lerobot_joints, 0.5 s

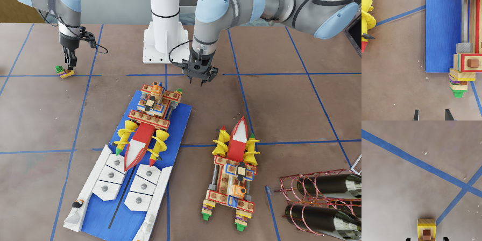R joints -3 -108 130 -95 76 -21, 173 -482 52, 23 -44 -87, 89 46 0, 49. L joints -29 -127 -110 -75 -109 -48, 370 124 157, 0 0 -100, -34 -94 0, 43. Camera 795 8 705, -42 7 -91, 6 100 5
{"right_j1.pos": -2.7, "right_j2.pos": -108.1, "right_j3.pos": 129.5, "right_j4.pos": -94.6, "right_j5.pos": 75.9, "right_j6.pos": -20.7, "right_grip.pos": 56, "left_j1.pos": -29.3, "left_j2.pos": -126.7, "left_j3.pos": -110.3, "left_j4.pos": -74.6, "left_j5.pos": -109.0, "left_j6.pos": -48.3, "left_grip.pos": 49}

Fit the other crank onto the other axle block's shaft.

{"right_j1.pos": -1.4, "right_j2.pos": -107.0, "right_j3.pos": 123.9, "right_j4.pos": -89.7, "right_j5.pos": 76.3, "right_j6.pos": -21.9, "right_grip.pos": 57, "left_j1.pos": -29.3, "left_j2.pos": -126.7, "left_j3.pos": -110.3, "left_j4.pos": -74.6, "left_j5.pos": -109.0, "left_j6.pos": -48.3, "left_grip.pos": 50}
